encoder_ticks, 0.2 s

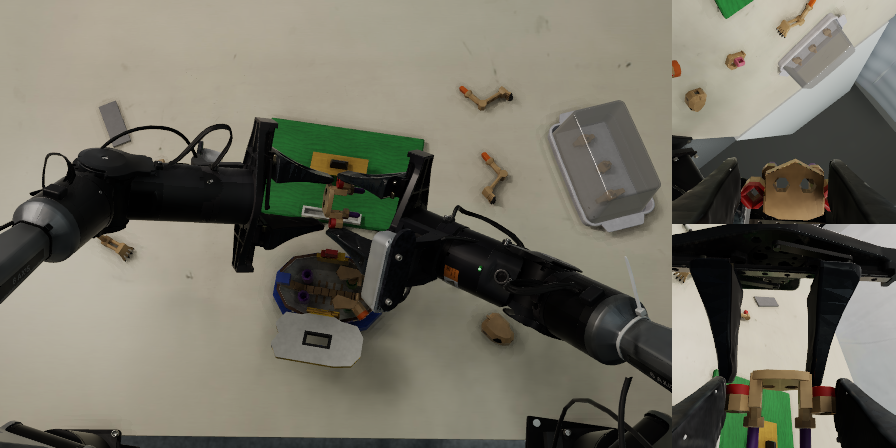R joints 37 82 -29 -38 -36 -17, 257 -7 200, 50 80 -33, 75 -21 63, 60. L joints -17 94 -46 -86 57 -10, 270 25 185, 11 -89 -44, 77 -20 60, 47. Camera 7 -7 865, 33 1 -94, 0 -100 -1
2464,2982,1721,1611,1636,1857,60,1859,3115,1519,1069,2694,1929,47

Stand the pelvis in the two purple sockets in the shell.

2464,2982,1721,1611,1636,1857,49,1846,3122,1511,1053,2670,1938,47
